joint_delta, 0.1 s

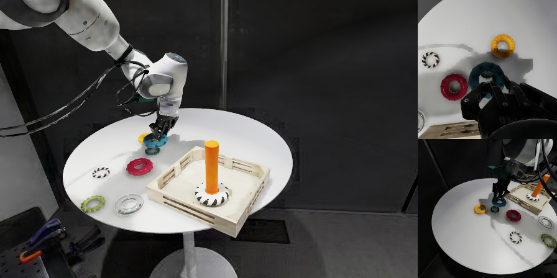R joints 22 46 -4 -91 34 136 76, 650 283 67, -5 34 -94, 99 16 1, 29. Camera 184 -484 528, 61 64 -48, 72 -69 -1

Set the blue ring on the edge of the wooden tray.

R470505491529481452467471
